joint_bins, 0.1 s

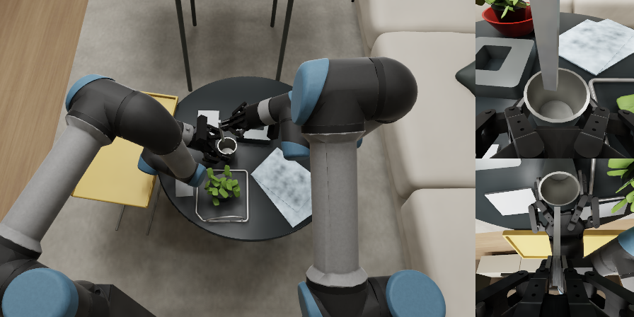R joints -175 -34 107 -179 -43 112, 587 12 185, 14 75 -65, -98 18 0, 9. L joints -206 -7 86 -200 -138 50, 583 14 30, -1 -82 -57, -100 0 0, 61. Camera -114 -2 1284, 47 -2 -88, 0 -100 2

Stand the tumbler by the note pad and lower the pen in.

128 129 128 127 128 128 1 128 128 128 127 128 128 64
